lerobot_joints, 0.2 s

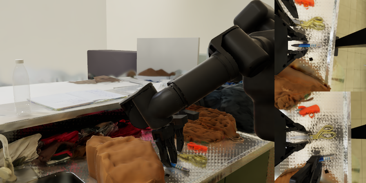R joints -75 -8 99 -70 17 -25 74, 376 58 19, -9 0 -100, 0 100 0, 39. L joints -46 48 -64 -93 -20 -43 -85, 307 169 18, -26 -13 -96, -16 98 -9, 35. Camera -363 936 520, 75 -64 -19, -65 -76 1
{"right_j1.pos": -75.0, "right_j2.pos": -7.5, "right_j3.pos": 99.3, "right_j4.pos": -69.7, "right_j5.pos": 17.4, "right_j6.pos": -24.6, "right_j7.pos": 73.6, "right_grip.pos": 38, "left_j1.pos": -45.7, "left_j2.pos": 48.0, "left_j3.pos": -64.0, "left_j4.pos": -93.1, "left_j5.pos": -20.1, "left_j6.pos": -42.8, "left_j7.pos": -84.7, "left_grip.pos": 34}

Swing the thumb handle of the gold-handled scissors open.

{"right_j1.pos": -75.9, "right_j2.pos": -10.3, "right_j3.pos": 98.2, "right_j4.pos": -77.3, "right_j5.pos": 16.1, "right_j6.pos": -20.2, "right_j7.pos": 76.6, "right_grip.pos": 38, "left_j1.pos": -46.6, "left_j2.pos": 49.2, "left_j3.pos": -63.5, "left_j4.pos": -96.0, "left_j5.pos": -17.3, "left_j6.pos": -41.2, "left_j7.pos": -87.1, "left_grip.pos": 34}
